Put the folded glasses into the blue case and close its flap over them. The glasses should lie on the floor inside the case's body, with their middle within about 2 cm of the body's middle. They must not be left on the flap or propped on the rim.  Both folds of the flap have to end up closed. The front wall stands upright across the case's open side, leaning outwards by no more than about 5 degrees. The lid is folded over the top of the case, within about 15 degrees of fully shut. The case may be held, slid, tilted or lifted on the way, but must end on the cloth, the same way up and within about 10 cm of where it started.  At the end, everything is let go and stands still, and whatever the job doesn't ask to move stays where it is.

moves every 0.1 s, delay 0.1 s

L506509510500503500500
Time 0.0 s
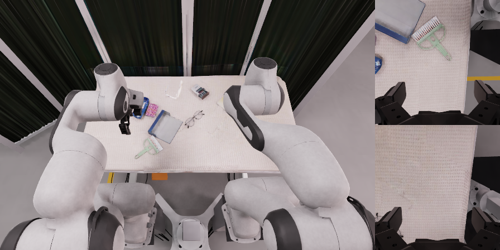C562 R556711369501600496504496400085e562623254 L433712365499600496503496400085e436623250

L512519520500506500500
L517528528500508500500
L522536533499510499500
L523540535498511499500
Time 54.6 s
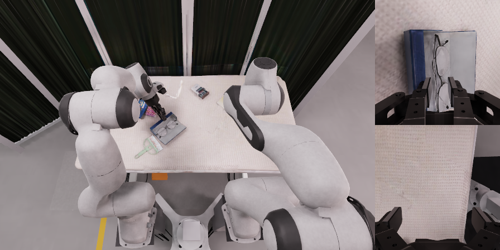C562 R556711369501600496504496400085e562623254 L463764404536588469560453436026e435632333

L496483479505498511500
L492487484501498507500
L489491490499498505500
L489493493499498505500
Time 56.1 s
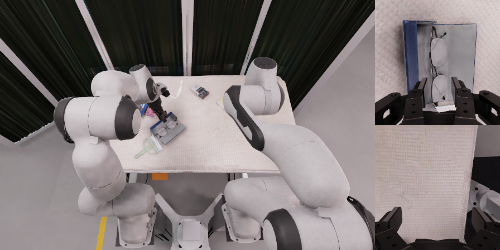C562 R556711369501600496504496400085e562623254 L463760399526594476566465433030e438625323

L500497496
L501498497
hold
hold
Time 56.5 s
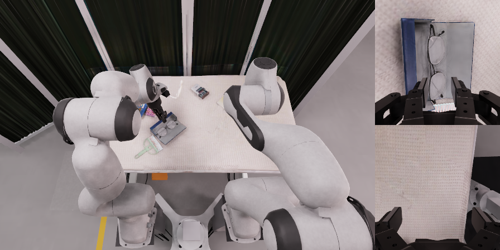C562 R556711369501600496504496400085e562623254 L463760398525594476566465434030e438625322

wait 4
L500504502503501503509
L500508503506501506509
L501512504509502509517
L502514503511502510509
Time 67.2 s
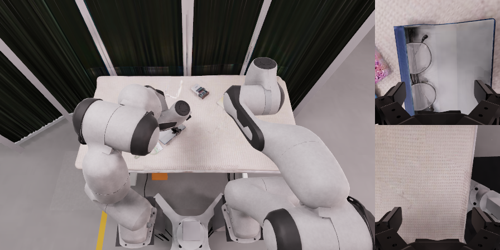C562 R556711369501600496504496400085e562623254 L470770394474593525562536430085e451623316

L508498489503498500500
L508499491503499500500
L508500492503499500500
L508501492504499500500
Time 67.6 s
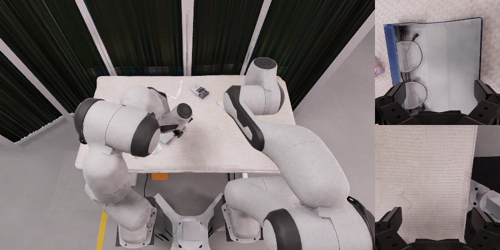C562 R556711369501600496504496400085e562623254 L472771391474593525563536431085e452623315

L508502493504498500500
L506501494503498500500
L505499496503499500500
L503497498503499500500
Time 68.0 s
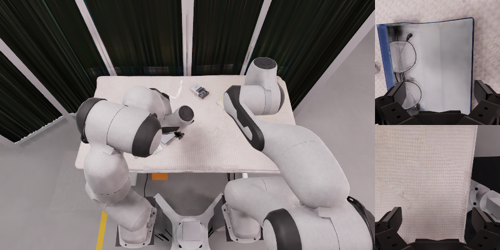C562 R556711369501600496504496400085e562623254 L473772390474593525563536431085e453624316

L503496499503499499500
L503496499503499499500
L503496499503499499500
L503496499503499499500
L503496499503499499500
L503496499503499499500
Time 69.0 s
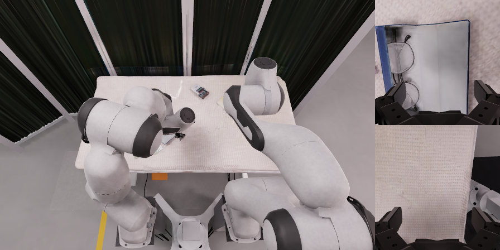C562 R556711369501600496504496400085e562623254 L474772389474593527563538432085e453624316

L499496500
L500496500
L500496500
L500496500
L500496500
L500496500
L500497499
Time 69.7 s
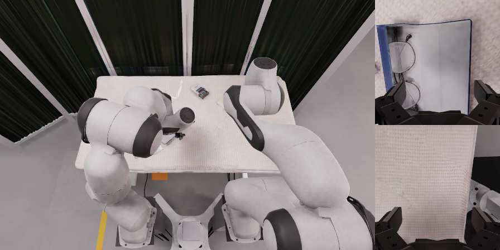C562 R556711369501600496504496400085e562623254 L474772390474593527563538432085e453624316

L500497499
L500498498
L500499498
L500500498
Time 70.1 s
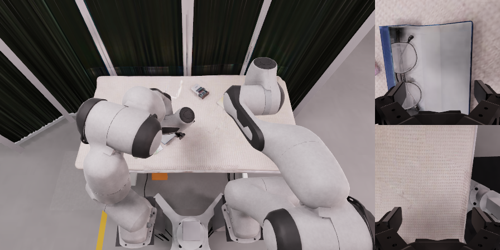C562 R556711369501600496504496400085e562623254 L474772390474593528564538433085e453624315

L500500498
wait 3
L499508499
L499516500
L495518504
L491518510
L491513512497499499500
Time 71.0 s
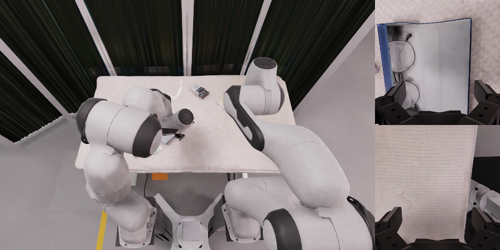C562 R556711369501600496504496400085e562623254 L473773389475593528564538433085e453624316

L492506514495499497500
L494501516493500495500
L493498517492501494500
L492497517492502494500
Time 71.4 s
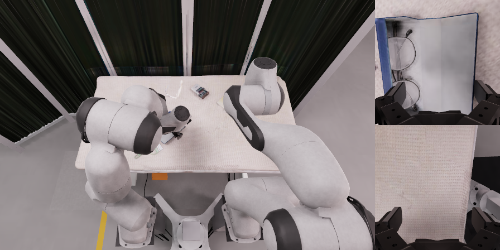C562 R556711369501600496504496400085e562623254 L470774391478594524566533433085e452624317

L492495516492502493500
L493495515492502493500
L493496515492502493500
L495497512494502495500
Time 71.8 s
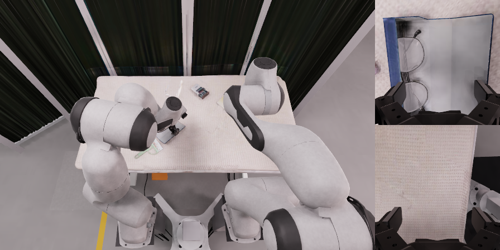C562 R556711369501600496504496400085e562623254 L467772394484597517569523431085e449624318

L496499511494502496500
L497501510494502496500
L497501510493502496500
L495502510493502496500
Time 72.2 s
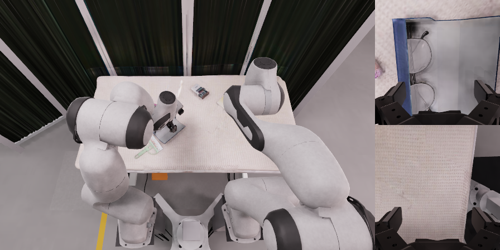C562 R556711369501600496504496400085e562623254 L466771396489599513569517430085e446624319

L495503511493502496500
L495505511493502495500
L498506509494502496500
L500507507495502497500
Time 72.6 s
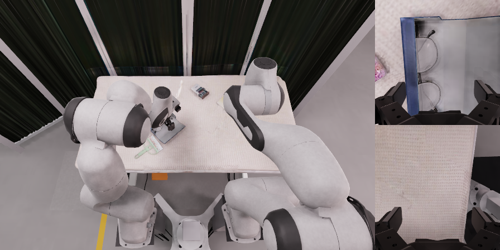C562 R556711369501600496504496400085e562623254 L463771398493599509570511429085e445624319

L503508505496501498500
L505508504496501499500
L505508504496502499500
L505508504496501499500
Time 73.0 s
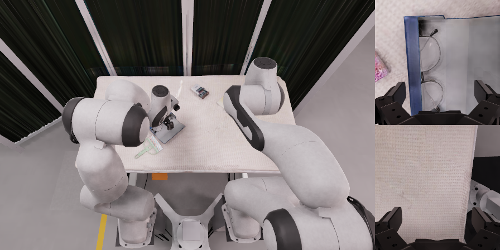C562 R556711369501600496504496400085e562623254 L462770399494599508570510429085e444624320

L504508505496501499500
L504508505497501499500
L504508505497501499500
L504508505497501499500
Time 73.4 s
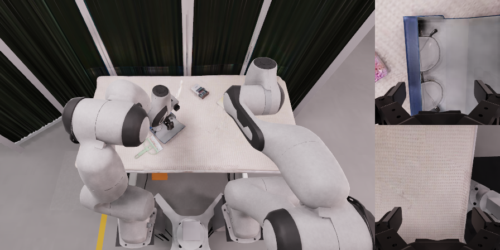C562 R556711369501600496504496400085e562623254 L463770399494599508570510429085e444624320

L504508505497501499500
L504508505497501499500
L504508505497501499500
L504508504497501499500
L503507504498501499500
L501504502
hold
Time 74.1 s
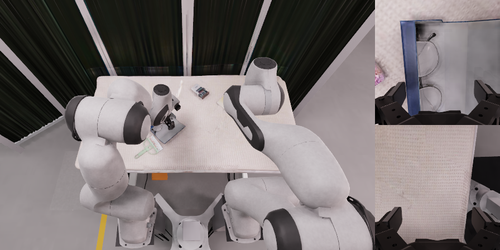C562 R556711369501600496504496400085e562623254 L464772400494600506570508429085e445625322

hold
hold
hold
hold
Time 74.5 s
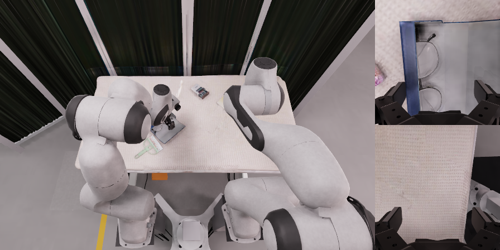C562 R556711369501600496504496400085e562623254 L464773400495600506569508428085e445626323

hold
hold
hold
hold
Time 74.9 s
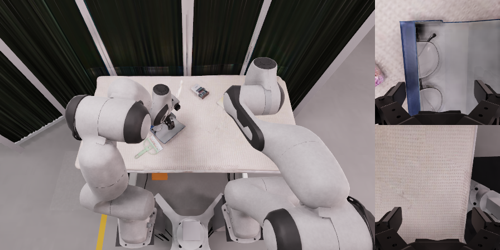C562 R556711369501600496504496400085e562623254 L464773400495600505569507428085e445626322

L509493490505500505500
L518487481510500510500
L519486480511499510500
L527484471514499510500
L526484467514499510500
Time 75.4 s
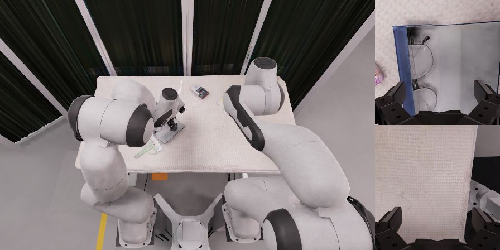C562 R556711369501600496504496400085e562623254 L468771398486598512567518428085e447625320

L518487471512498508500
L512494476510498507500
L505501483509499506500
L497509491507498504500
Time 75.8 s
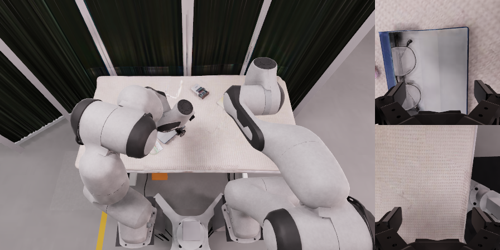C562 R556711369501600496504496400085e562623254 L475769391477595523564532430085e450623315

L493513496505498502500
L492514499503498501500
L493515500
L497515502
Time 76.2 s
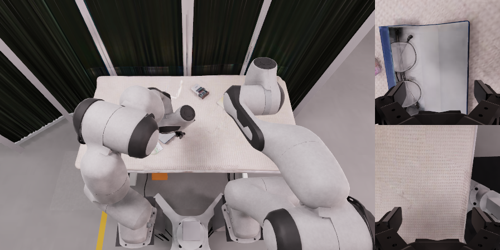C562 R556711369501600496504496400085e562623254 L473771390473593526563537432085e451623315

L499514503
L501513504
L501513505
L501513505
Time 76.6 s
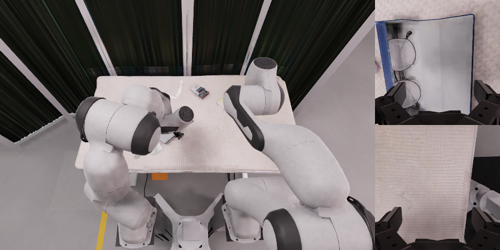C562 R556711369501600496504496400085e562623254 L471773390472593526564538432085e452624317

L501512505
L502510504
L502508503
L503506502
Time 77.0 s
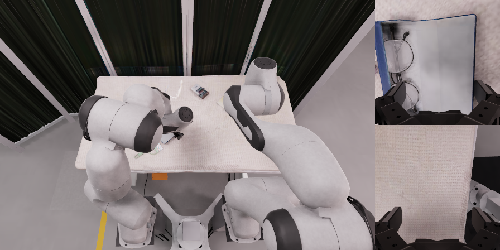C562 R556711369501600496504496400085e562623254 L471775391473593526563537432085e453625319

L503505502
L503505502
L503505502
L503505501
L503505501
L503505501
L503505501
L503505501
L502505501
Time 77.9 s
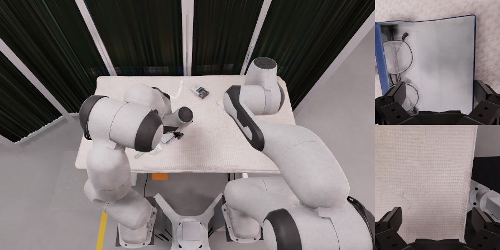C562 R556711369501600496504496400085e562623254 L471776391473593526564538433085e453626320

L502504500
L502502501
hold
hold
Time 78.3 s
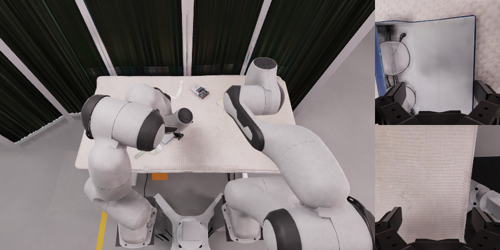C562 R556711369501600496504496400085e562623254 L471777391473593527564538433085e454626320

hold
hold
hold
hold
hold
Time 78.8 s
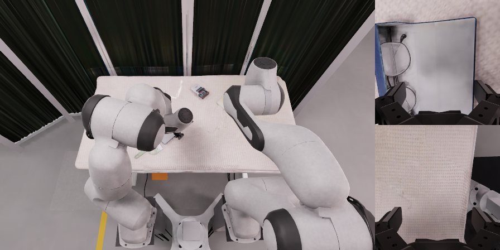C562 R556711369501600496504496400085e562623254 L472777392474593527564538433085e454626320

hold
L501500498
L502500498
L502501497
L502502497
L501502498
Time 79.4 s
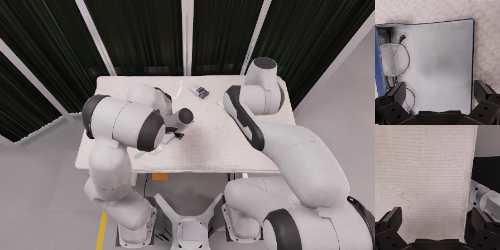C562 R556711369501600496504496400085e562623254 L472777392474592528564538434085e455626320

L500503499
L500502500
hold
hold
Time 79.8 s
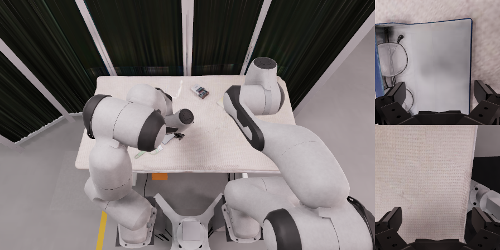C562 R556711369501600496504496400085e562623254 L473777391474593527564538434085e455627321

hold
L501501499498499498500
L502502497497498497500
L502503497494498495500
L500505497491499493500
L498506498489501491500
L496507498489501490500
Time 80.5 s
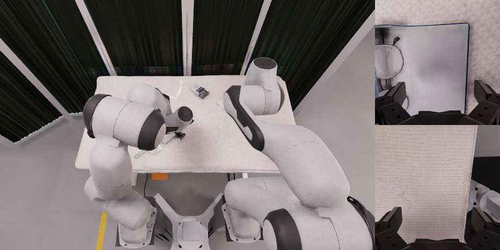C562 R556711369501600496504496400085e562623254 L474778391478595523568532434085e454627322

L496507498490501491500
L496506496491501493500
L498505496494502495500
L499503496496502497500
